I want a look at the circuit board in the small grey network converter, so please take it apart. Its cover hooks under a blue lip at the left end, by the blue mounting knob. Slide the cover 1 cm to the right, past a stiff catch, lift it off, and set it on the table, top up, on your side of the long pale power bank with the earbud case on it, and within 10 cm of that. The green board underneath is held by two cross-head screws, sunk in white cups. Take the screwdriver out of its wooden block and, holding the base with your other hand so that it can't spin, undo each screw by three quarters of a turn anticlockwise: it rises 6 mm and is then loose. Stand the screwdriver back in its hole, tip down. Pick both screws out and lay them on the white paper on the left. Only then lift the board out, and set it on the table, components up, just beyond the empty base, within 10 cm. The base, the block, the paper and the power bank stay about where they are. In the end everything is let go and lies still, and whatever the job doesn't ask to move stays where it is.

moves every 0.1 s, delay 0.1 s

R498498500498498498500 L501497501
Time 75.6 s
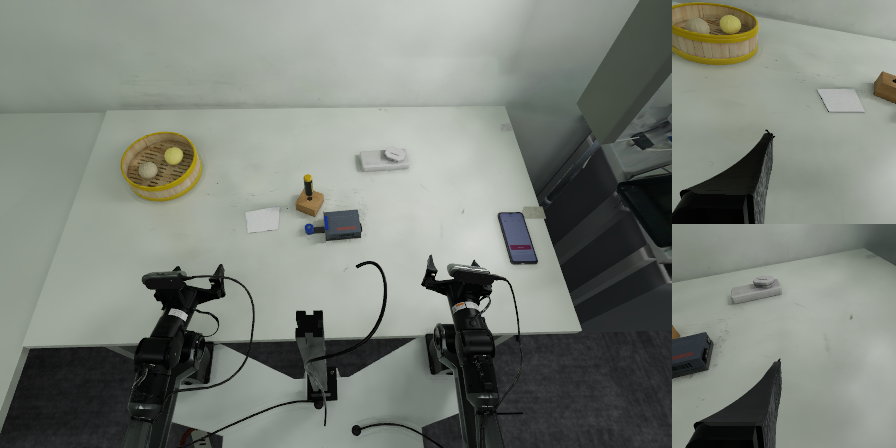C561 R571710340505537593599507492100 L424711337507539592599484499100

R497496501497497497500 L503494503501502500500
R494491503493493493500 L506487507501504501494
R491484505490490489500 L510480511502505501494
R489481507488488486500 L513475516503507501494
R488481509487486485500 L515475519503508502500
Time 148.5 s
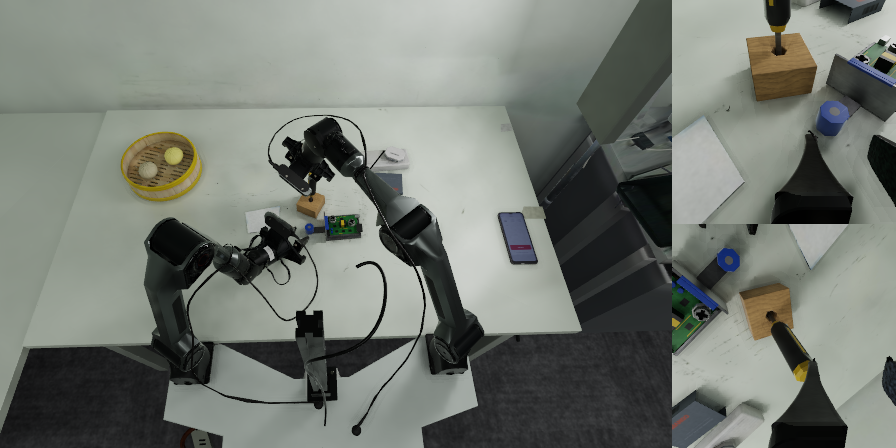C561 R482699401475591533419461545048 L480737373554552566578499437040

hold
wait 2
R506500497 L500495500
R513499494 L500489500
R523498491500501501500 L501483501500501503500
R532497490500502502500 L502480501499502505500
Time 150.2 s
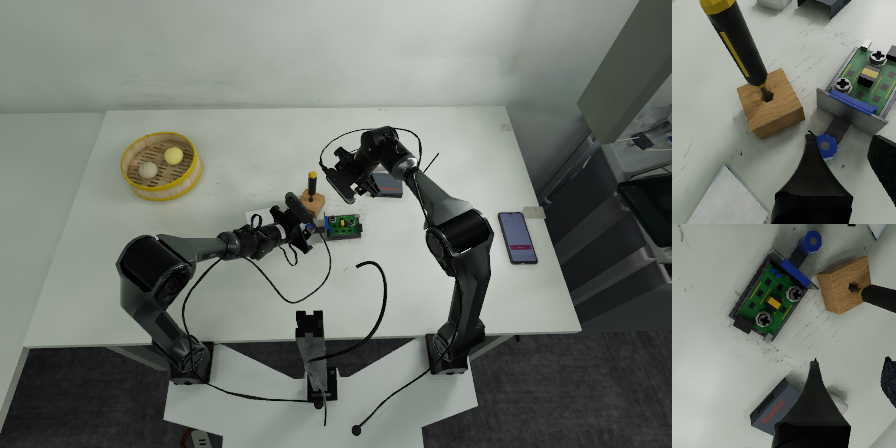C561 R514704391476595520435469569044 L486725376546569557562521424040

R535510497491515504500 L511496500497508513500
R537511495490515504500 L512498500496509515500
R534510496491514504500 L511500500496508514500
R536510495490514504500 L510504500494508515490
R538511494489515504500 L510506499493509515490
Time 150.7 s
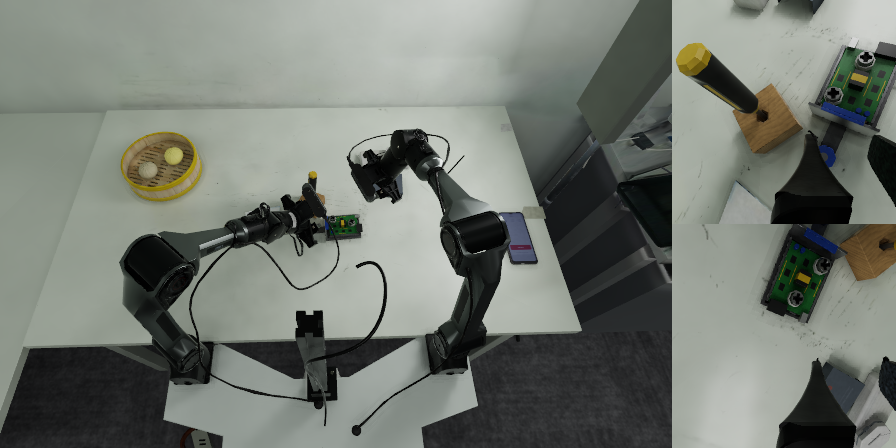C561 R529708390474596513451475584043 L489722377539578549548528417037

R534510495490514504500 L509506498494508514494
R535510494490514504494 L510507498493509513500
R537511494489515504494 L511507499492509514500
R533510494490513504500 L510507499492509513500
R535510494490514504500 L511508499491509513500
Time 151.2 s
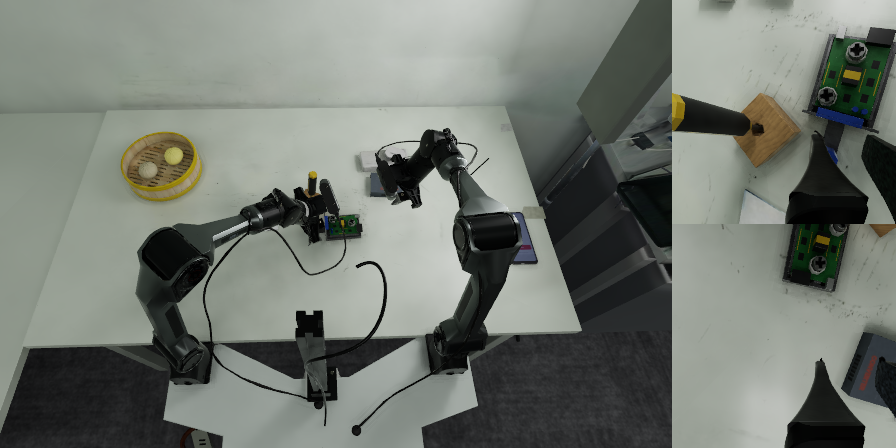C561 R544712388471596505470486594038 L493723378529588538532529410031

R534512494490513504500 L511509500491509513500
R530512494491512503500 L510508499491509511500
R524512495493510503500 L511510501490510512500
R519511495494508503500 L512511504488512514500
R513509497495506502500 L510510502490509511500
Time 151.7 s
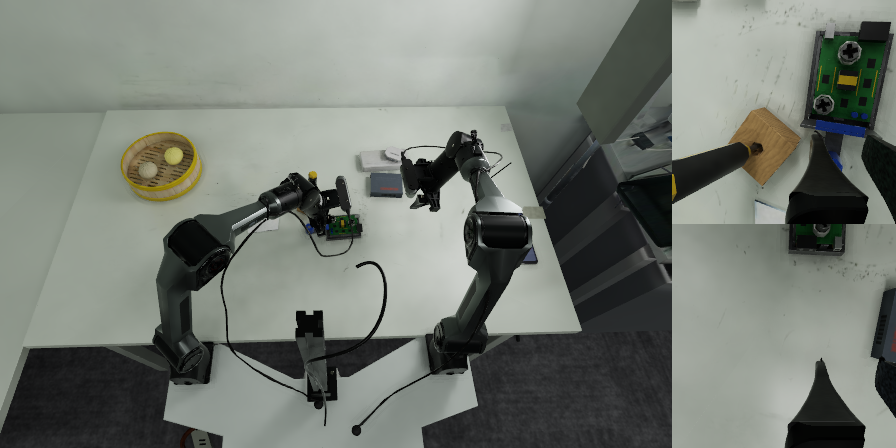C561 R556714386468595502485492599038 L497725381519595525515522404031

R507507498496503501500 L507510501491508509500
R503506498497502501500 L507509502492506507500
R501505498497501501500 L507508503493506506500
R501505499 L505508502493506506500
R501505499 L504507501494505505500
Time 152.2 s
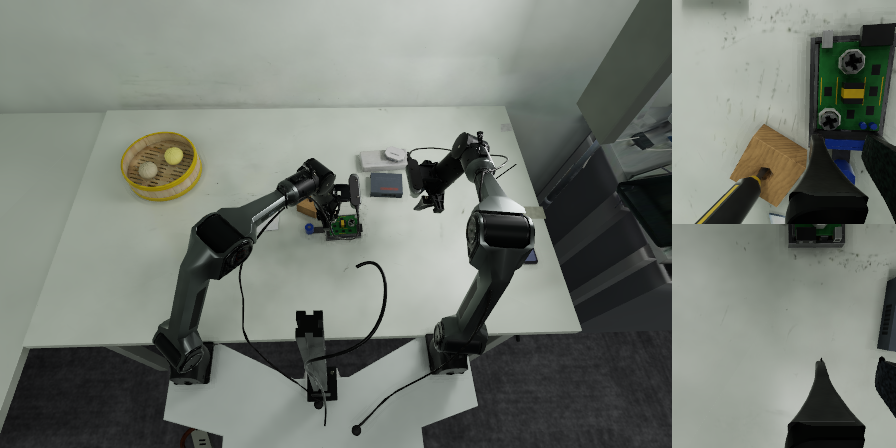C561 R557715386467594501486494599038 L500727384512598516504515401031

R501504500 L504507502494504505500
L504507502494504504500
L503507502494503504500
L501506499495502503500
L499505497496501502500
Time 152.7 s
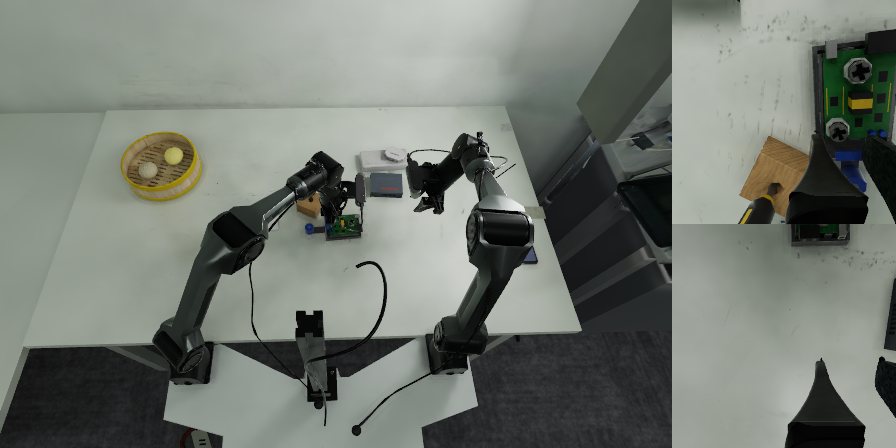C561 R557716385467594499487496599038 L502729386508599511498511401031

L499504497
L500503497
L500503497
L500503497
L500502498
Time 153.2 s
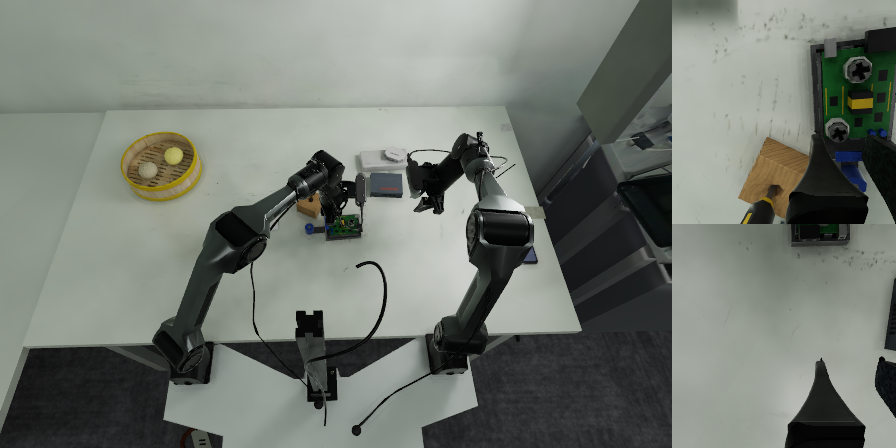C561 R557716385467594499487496599038 L502729385507599509497509400031

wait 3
L500503500
L501506500
L501510500499500501500
L501512500
L501512500498500502500
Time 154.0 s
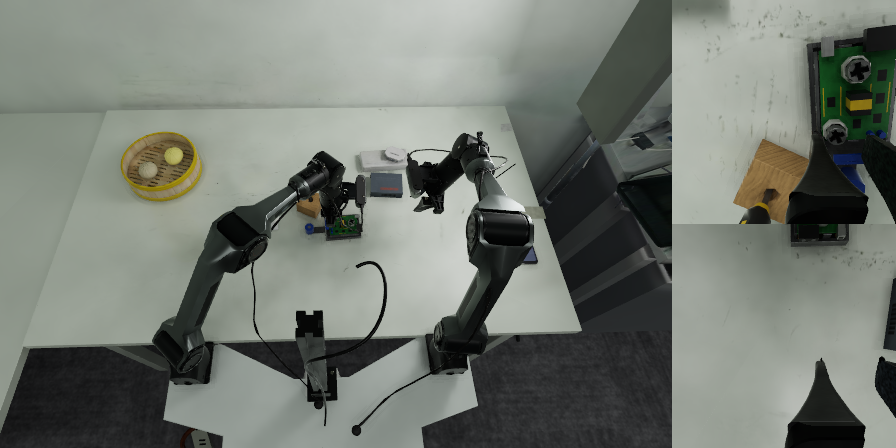C561 R557716386467594499487496599038 L501732385506600507497507400031

L501510501
L501508501
L501508501499500501500
L501506501
L500503500
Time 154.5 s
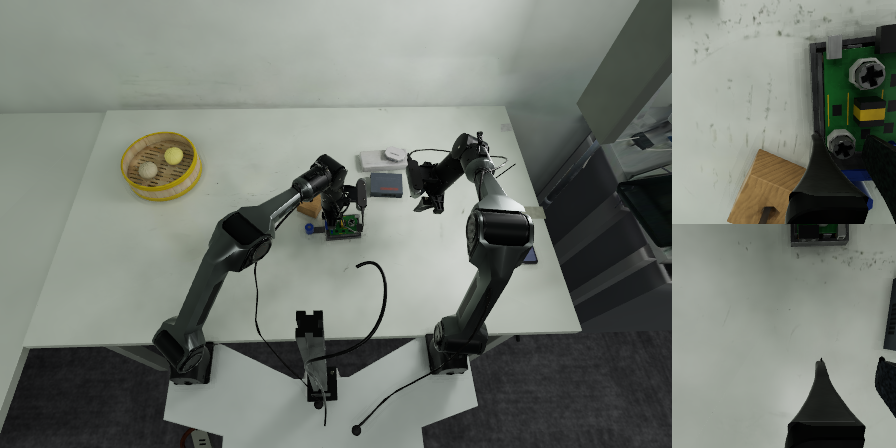C561 R557716386467594499487496599038 L502736386505600505497506400031

hold
hold
hold
L500500500500500500468
L500500500500500500468
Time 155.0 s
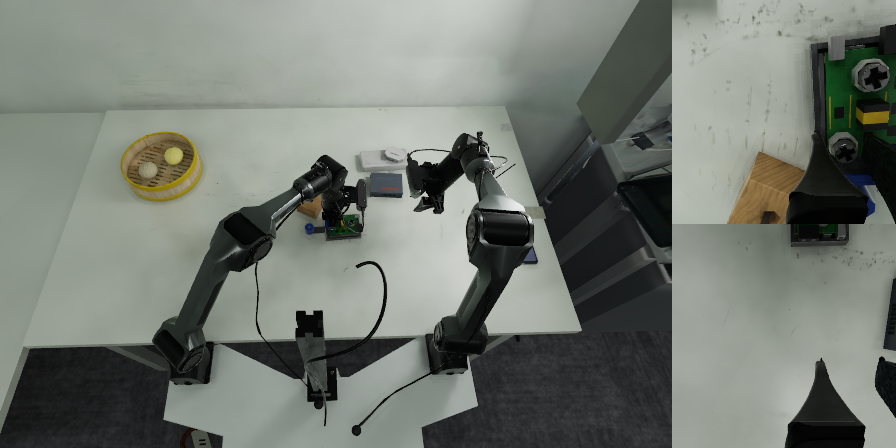C561 R557716386467594499487496599038 L502736385505600505497505400017

L500500500500500500483
L500500500500500500485
L500500500500500500485
L500500500500500500485
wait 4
L500497500
L500494500501501500490
L499487500502501498490
L499480499503501497490
L497471497505500495490
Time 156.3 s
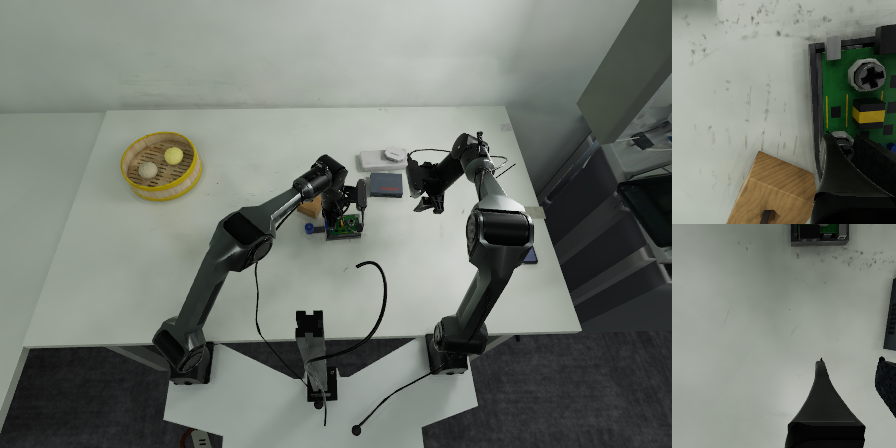C561 R557716386467594499487496599038 L502734385505600505496506400015

L495465494506499494490
L486472487505495491490
L478481480504492488490
L479490481503492489490
L475495485502490488490
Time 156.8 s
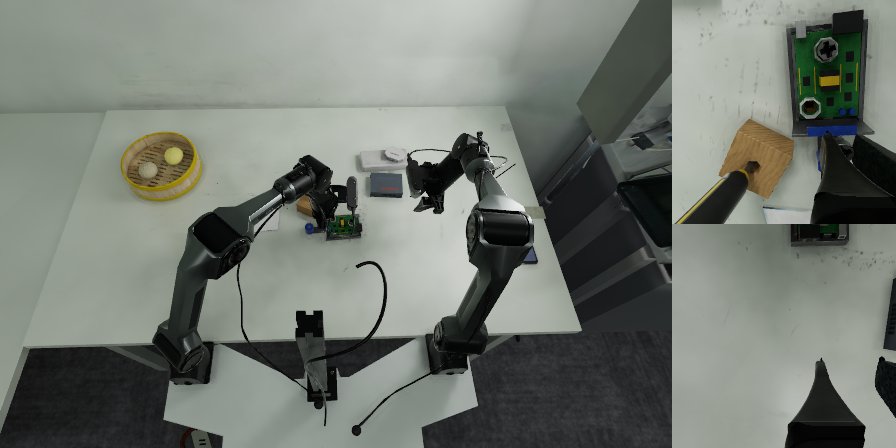C561 R557716386467594499487496599038 L495725378514598510502510401015

L470498487502489487490
L469499487502488486490
L467499492502488486490
L465499495502488485490
L469499498502490487490
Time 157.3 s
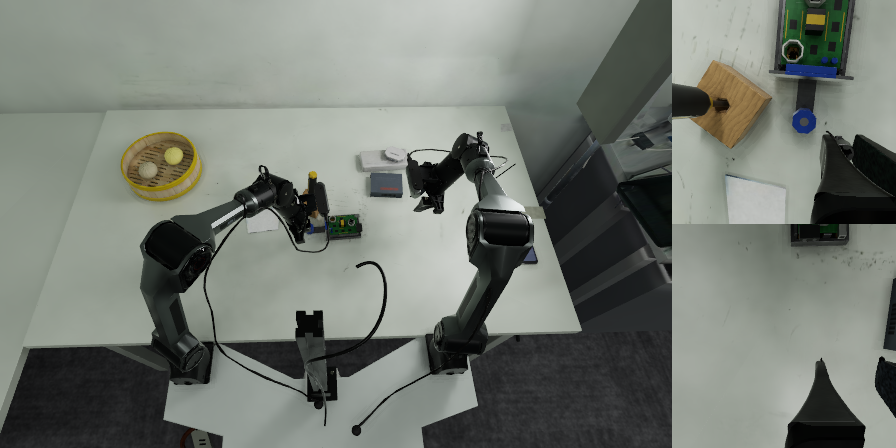C561 R557716386467594499487496599038 L481726371528595513520507402015

L467499503502489487490
L465500506502488487490
L468500507502489488490
L466500511502490488490
L465501515502490488490
